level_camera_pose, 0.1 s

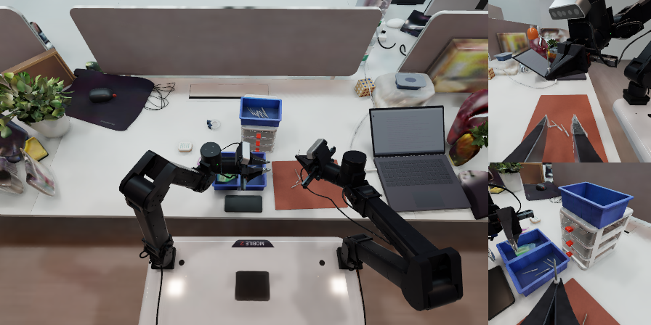R 183 752 441, -72 31 63, 66 -1 75, 2. L 75 765 416, 100 1 0, 0 -2 -100, 22. Camera 937, 0 87 49, 100 0 0
R546688360428531563566499575002 L519691354600501500500498400022

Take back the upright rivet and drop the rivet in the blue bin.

R539680370439547564573501568000 L513691354600502499499498400022
